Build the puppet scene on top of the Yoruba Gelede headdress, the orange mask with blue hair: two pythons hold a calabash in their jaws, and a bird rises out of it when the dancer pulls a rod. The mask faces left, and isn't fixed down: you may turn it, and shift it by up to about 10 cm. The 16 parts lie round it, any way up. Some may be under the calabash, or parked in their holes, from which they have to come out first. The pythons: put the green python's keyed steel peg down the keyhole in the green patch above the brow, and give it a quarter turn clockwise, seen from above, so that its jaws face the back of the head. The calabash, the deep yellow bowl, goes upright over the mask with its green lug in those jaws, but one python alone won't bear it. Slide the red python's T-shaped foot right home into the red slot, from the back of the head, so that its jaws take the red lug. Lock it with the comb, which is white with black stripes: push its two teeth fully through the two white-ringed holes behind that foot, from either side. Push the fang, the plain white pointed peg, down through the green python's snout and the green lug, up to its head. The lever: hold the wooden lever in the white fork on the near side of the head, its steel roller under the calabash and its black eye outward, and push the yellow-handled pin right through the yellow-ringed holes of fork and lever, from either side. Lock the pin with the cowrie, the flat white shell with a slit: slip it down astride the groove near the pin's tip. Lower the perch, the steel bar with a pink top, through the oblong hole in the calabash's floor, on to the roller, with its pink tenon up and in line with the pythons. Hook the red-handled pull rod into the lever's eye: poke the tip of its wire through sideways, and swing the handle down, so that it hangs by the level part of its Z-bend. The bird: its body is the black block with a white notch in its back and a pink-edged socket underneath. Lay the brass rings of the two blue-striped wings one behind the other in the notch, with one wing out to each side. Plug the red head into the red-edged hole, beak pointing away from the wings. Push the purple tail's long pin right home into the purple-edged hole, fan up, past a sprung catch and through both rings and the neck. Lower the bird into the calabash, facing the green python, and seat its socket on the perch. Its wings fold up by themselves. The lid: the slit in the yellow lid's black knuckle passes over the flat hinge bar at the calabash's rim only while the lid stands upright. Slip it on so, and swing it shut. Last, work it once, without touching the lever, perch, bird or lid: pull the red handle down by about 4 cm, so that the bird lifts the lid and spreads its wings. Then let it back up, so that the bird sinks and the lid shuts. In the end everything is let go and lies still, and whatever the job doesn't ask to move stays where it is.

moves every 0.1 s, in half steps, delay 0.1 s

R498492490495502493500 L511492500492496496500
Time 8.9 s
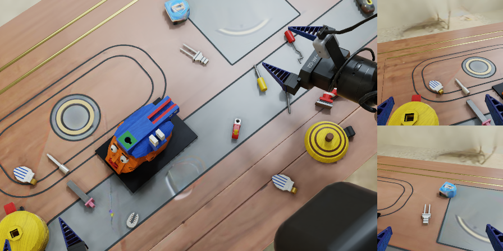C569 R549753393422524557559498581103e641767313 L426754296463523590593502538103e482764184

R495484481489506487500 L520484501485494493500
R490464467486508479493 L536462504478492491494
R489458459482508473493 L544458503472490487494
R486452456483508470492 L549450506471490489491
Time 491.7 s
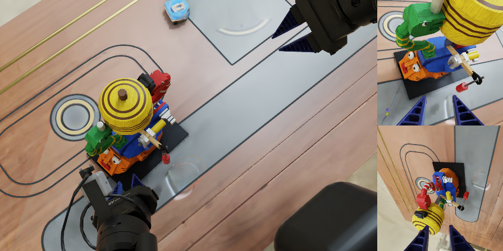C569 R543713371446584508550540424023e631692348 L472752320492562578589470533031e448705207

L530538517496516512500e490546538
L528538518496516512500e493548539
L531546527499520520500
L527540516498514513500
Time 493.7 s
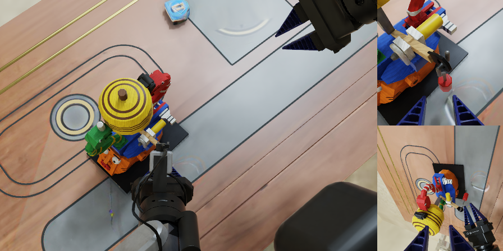C569 R543713372446584508551540424023e632691347 L488776332497565576600505499031e447728231

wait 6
L502508512506498498500
L504516522511494496500
L504524522509492495500
L503522520505494496500
L500516519505496496500
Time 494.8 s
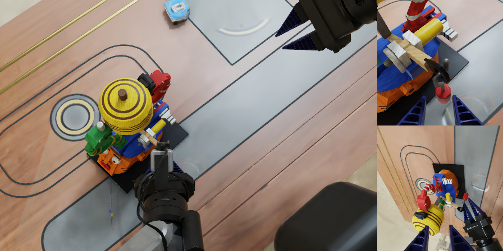C569 R543713372446584508551540424023e632691347 L488779336496560580600503503031e448733232

L499514515503496497500
L499510509
L499508509
L498508511
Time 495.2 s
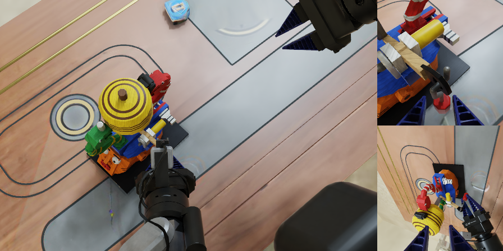C569 R543713372446584508551540424023e632691347 L488781339495558581600501505031e449736234

L498508511
L500506511
L499504509
L499500504503500501469
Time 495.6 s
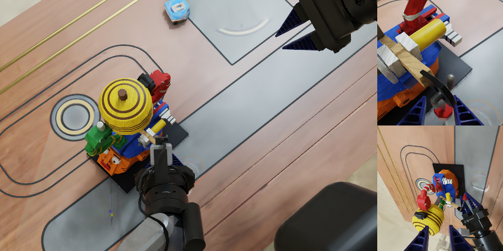C569 R543713372446584508551540424023e632691347 L488783341495559581600501505031e450738235

L499498503503500501469
L504500499499500498482
L504500499499500498484
L502498499500500500484
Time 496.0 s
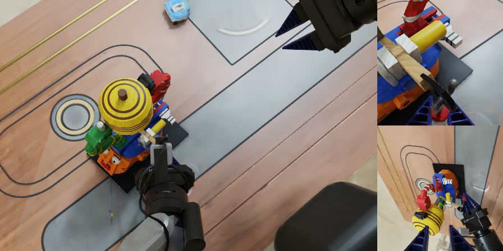C569 R543713372446584508551540424023e632691347 L488783342495558581600502505017e450738235

L500498500500500500484
hold
hold
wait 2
L502504499
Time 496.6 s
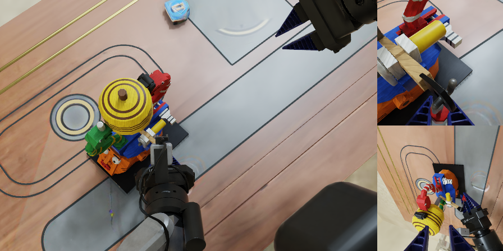C569 R543713372446584508551540424023e632691347 L488783342495558581600502505017e450738235

L503510497
L505518496
L506526494
L504530494
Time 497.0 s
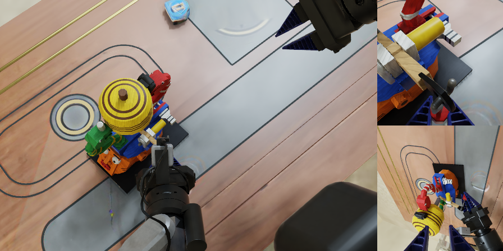C569 R543713372446584508551540424023e632691347 L488784341495557582600502505017e451739235

L502532495
L501522496
L499520496
L499520498
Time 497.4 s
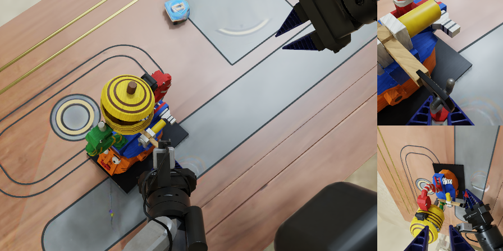C569 R543713372446584508551540424023e632691347 L489788341495557582600502505017e451742235

L499524496
L497524497
L495524498
L495524498
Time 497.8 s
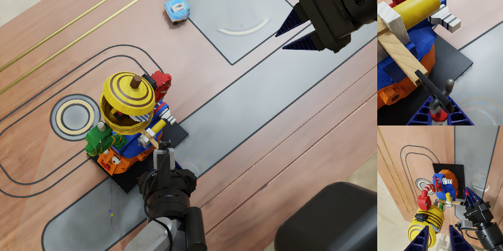C569 R543713372446584508551540424023e632691347 L489791341495557582600502505017e452743234

L497518499
L499510498
L499506498
L499506498
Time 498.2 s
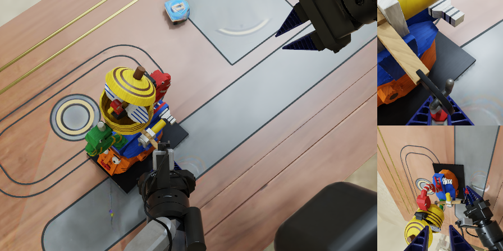C569 R543713372446584508551540424023e632691347 L489793342495558582600502505017e452744234

L499506496
L499506496
L499506498
L499506498
L499506496
L499504498
L499504498
L499504498
L499504498
L499504498
L501500496
L501494496
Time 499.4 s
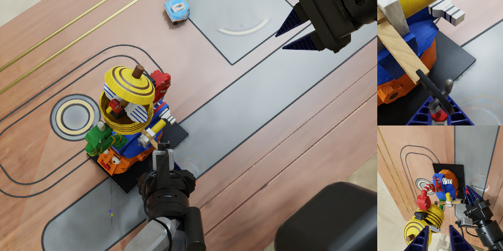C569 R543713372446584508551540424023e632691347 L488793342495558581600502505017e452744234

L502486495
L501478497
L503472501
L501472502
